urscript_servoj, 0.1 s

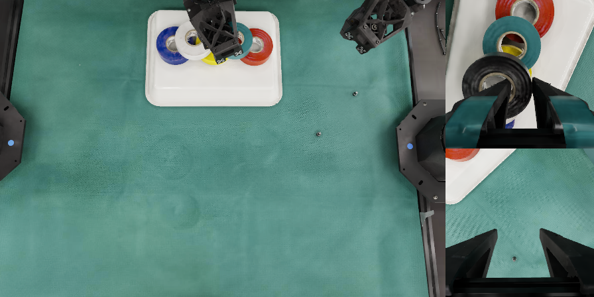R joints -40 -21 41 0 49 -1, 194 -239 165, 22 25 -94, 77 -64 1, 40. L joints 21 23 -8 0 60 0, 183 -9 126, 9 -23 -97, -94 -35 0, 22. Camera -131 3 678, 19 -3 -98, 1 -100 3
servoj([-0.6938, -0.3697, 0.7152, -0.0048, 0.8623, -0.0110]) # right
rq_move(111) # right
servoj([0.3612, 0.4025, -0.1372, 0.0045, 1.0514, 0.0026]) # left
rq_move(175) # left

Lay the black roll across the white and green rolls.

rq_move(109) # right
servoj([0.3636, 0.3973, -0.1131, 0.0032, 1.0312, 0.0055]) # left
rq_move(229) # left
